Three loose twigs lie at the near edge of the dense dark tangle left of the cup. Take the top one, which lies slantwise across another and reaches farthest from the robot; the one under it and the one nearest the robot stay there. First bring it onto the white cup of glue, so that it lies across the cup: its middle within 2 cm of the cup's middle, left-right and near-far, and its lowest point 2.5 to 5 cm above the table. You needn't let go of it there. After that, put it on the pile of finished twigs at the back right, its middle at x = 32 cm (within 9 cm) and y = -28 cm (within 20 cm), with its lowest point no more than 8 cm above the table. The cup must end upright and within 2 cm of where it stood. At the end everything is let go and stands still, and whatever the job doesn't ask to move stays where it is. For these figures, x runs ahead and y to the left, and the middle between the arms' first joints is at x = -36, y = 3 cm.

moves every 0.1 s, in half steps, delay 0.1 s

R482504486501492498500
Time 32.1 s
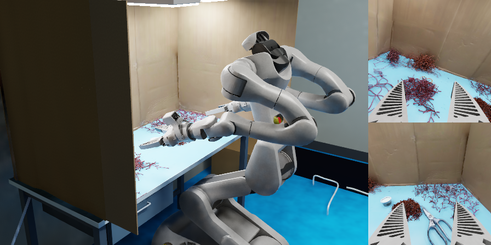C520 R535667751425539553558502582119e655623641 L458664649424535555546469583118e599625564

R464510474499484497500
R449514464500478496487
R442516460500476496487
R438516459500474496495
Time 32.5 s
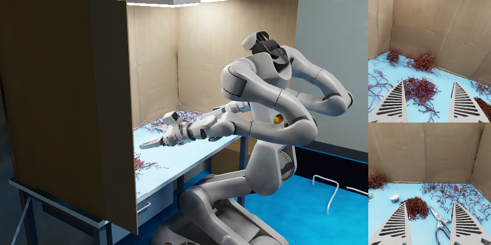C520 R527669745420541544549501587108e656629646 L458664649424535555546469583118e599625564

R437516456502474496493
R438514454502474496492
R439516452500474496500
R461508471501482498500
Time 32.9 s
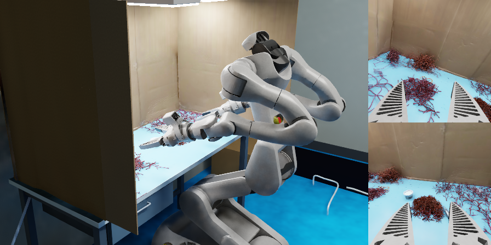C520 R516673736415544529532500595097e655639657 L458664649424535555546469583118e599625564

R461508471501484498491
R452514459500480496491
R443516450500476496500
R461508471501484498500
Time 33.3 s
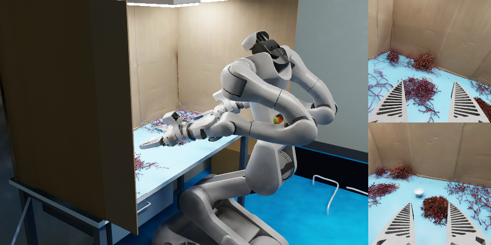C520 R507676728413546517520500598086e652647667 L458664649424535555546469583118e599625564

R463508467501484498493
R453514451499480497493
R446516447502476496500
R463510467501484498500
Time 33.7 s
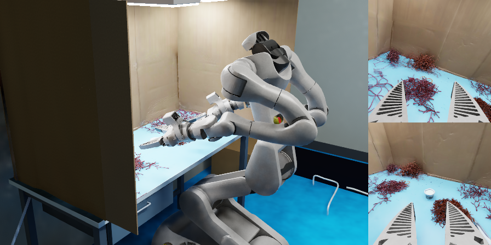C520 R498678719412548506507500600079e647653676 L458664649424535555546469583118e599625564

R466510466501486498492
R459514449499482497492
R452516445502480496500
R466510466501486498500
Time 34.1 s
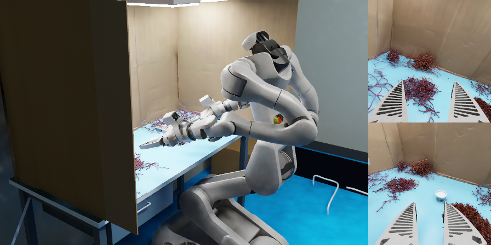C520 R491681710413549496495500600070e641658684 L458664649424535555546469583118e599625564

R468510465501486498493
R463514449502484496493
R458516442502482496500
R470508471503490499500
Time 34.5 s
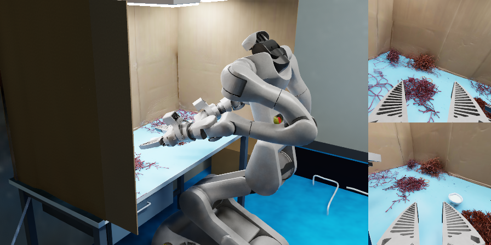C520 R484684700415551486484500599062e634661691 L458664649424535555546469583118e599625564

R473510470503490499494
R467516451502486496494
R462518444502484496500
R471508469503490499500
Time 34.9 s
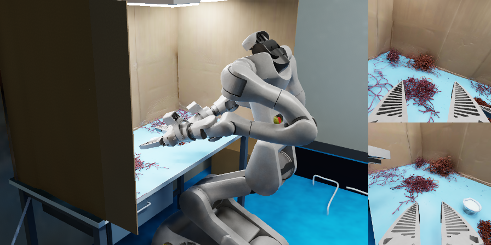C520 R478687690417552479475500597055e627663695 L458664649424535555546469583118e599625564

R472510467503490499494
R467516451501488498494
R464516447501486498500
R472510467501490498500
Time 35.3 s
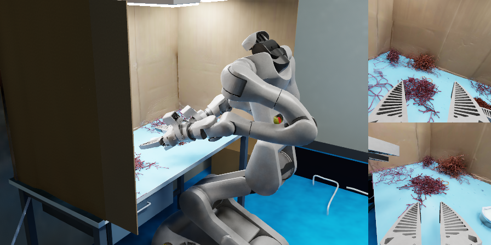C520 R472690680420553472467500594048e620665698 L458664649424535555546469583118e599625564

R477516479503494499500
R481524481
R482522482502498501500
R485518485500498500500
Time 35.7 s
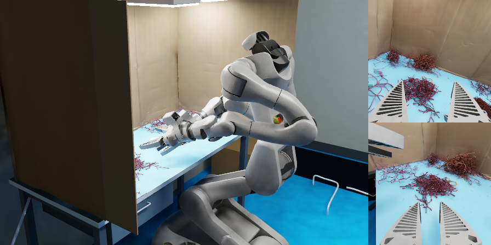C520 R469694675422554469462500593048e616666699 L458664649424535555546469583118e599625564

R488514489
R489510492502498501500e494500508
R489508494e495500509
R492508494
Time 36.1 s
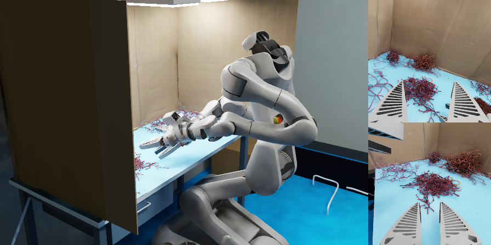C520 R467697673423555468462499592048e614666699 L458664649424535555546469583118e599625564

R496506491
R496506491499498502500
R494506490
R496506491
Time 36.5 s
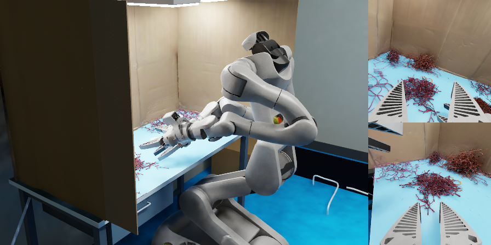C520 R466698672422554468461499592048e614666699 L458664649424535555546469583118e599625564

R499502493
R497498496
R497498496
R497498496
hold
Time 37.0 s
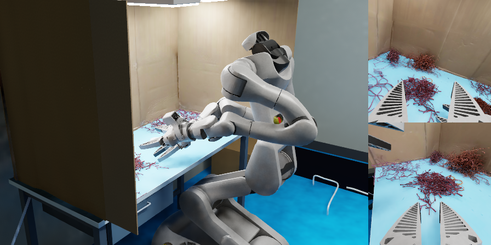C520 R466699671423554467461499592049e614666699 L458664649424535555546469583118e599625564

hold
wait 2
R500504500500498500483
R500508500500498500483
R503512499499498497493
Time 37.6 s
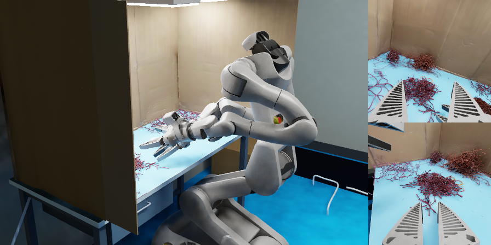C520 R465699671422554467460499592034e614666699 L458664649424535555546469583118e599625564

R504510497
R505512496498500499486
R505514494498500499486
R507516495498498499494
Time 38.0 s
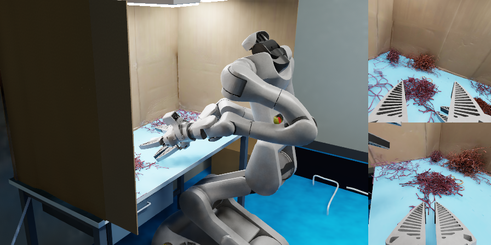C520 R465701671423554467460499592019e614666699 L458664649424535555546469583118e599625564

R506512497
R506512497
R505512496
R505512494
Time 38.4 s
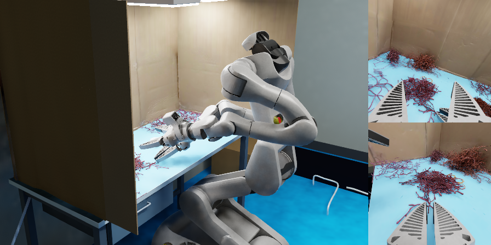C520 R465702671423554467460499592016e614666699 L458664649424535555546469583118e599625564

R505510494
R505510494
R507508495
R507508495
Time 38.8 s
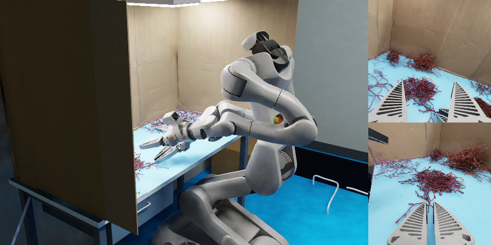C520 R465703671423554467460499592016e615666699 L458664649424535555546469583118e599625564

R507508495
R505508496
R505510496
R505508496
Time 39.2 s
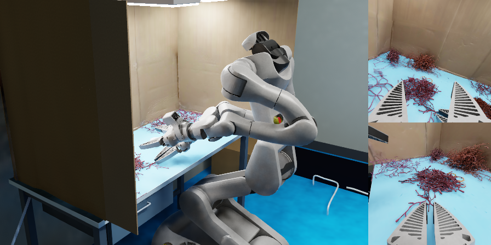C520 R465704671423554466460499591016e615666699 L458664649424535555546469583118e599625564

R500500500500500500500
hold
hold
hold
R502502496500500500485
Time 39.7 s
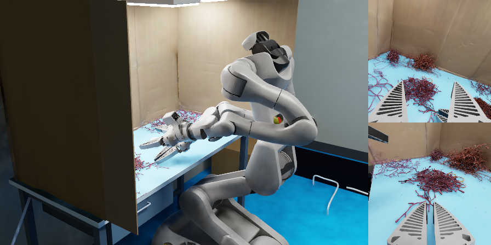C520 R465704671423554466460499591016e615666699 L458664649424535555546469583118e599625564

R503502495500500500485
R502502496
hold
R503492499
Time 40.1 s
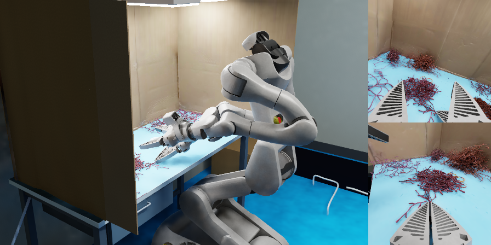C520 R465704671423554466460499591001e615666699 L458664649424535555546469583118e599625564

R504482500
R507468504
R507458508
R504442522
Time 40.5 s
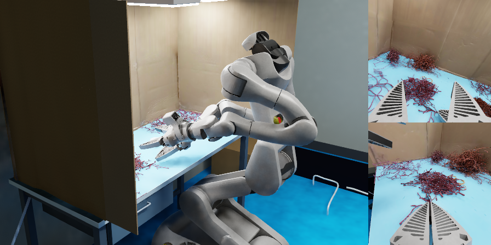C520 R466700670423554466459499591001e615666699 L458664649424535555546469583118e599625564

R502432530
R500456522
R500484509
hold
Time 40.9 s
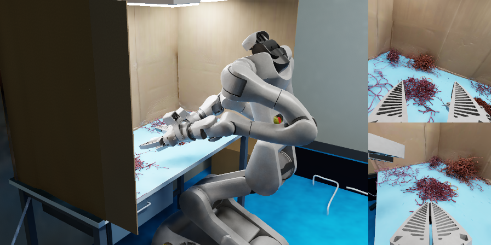C520 R466690674422553467460499591001e612666702 L458664649424535555546469583118e599625564

hold
hold
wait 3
R501500516500502500500
R502500530500506500500
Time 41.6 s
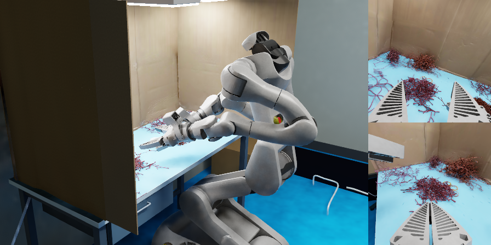C520 R466690675422554467460499592001e612666702 L458664649424535555546469583118e599625564

R505500550500510500500
R508502563498514499500
R509504570499516497500
R510504568499516497500
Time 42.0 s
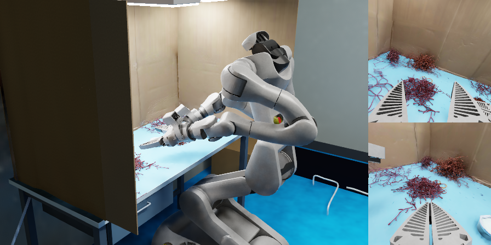C520 R466689687420554473467499594001e614666702 L458664649424535555546469583118e599625564

R509502570500514500500
R509504570500514500500
R510504568500514500500
R510504568498516499500
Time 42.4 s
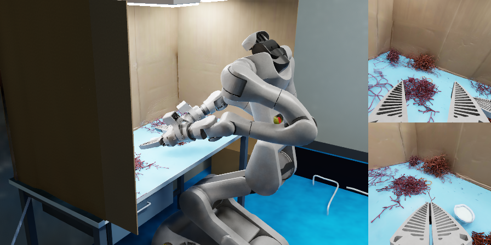C520 R468689702418554481477499597001e615665702 L458664649424535555546469583118e599625564

R508504567498514499500
R507506560498512499500
R506508541498510499500
R504512527498506499500
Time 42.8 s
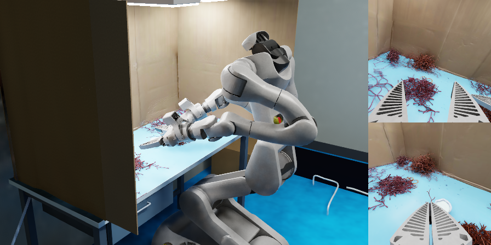C520 R469689715417554489486499599001e616665702 L458664649424535555546469583118e599625564

R504516527
R504516527500504500500
R502514522
R502512517
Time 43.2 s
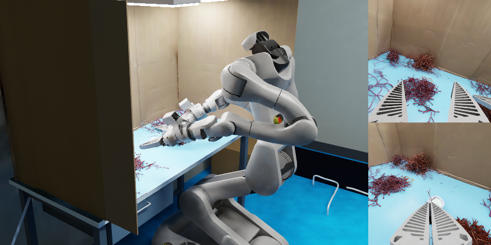C520 R470691721416554491489499599001e616665703 L458664649424535555546469583118e599625564

R502508514
R501510507
R501512503
R502514501
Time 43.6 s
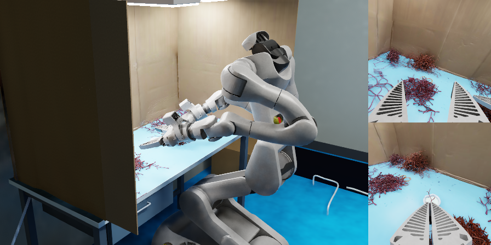C520 R470692723416554492490499599001e617665703 L458664649424535555546469583118e599625564

R504514502
R503514504
R502510501
R502506501
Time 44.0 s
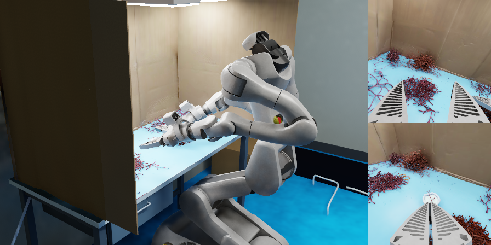C520 R470694724416554491489499599001e617665703 L458664649424535555546469583118e599625564

hold
hold
hold
hold
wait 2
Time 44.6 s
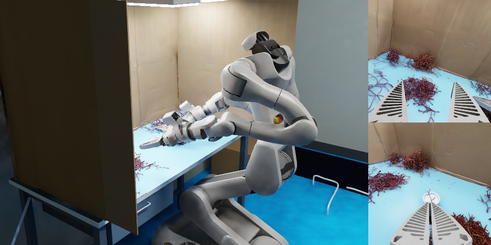C520 R470695724416554491489500599001e617665703 L458664649424535555546469583118e599625564

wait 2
R500482509500506500500
R499462520500510500500
R496448550500520500500
R491442577502528501500
R491460581500530500500
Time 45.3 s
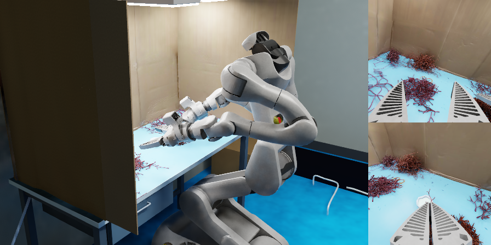C520 R470688731416555499499500600001e614666701 L458664649424535555546469583118e599625564

R492480579500528500500
R494492571500524500500
R494496571500526500500
R494498576502528501500
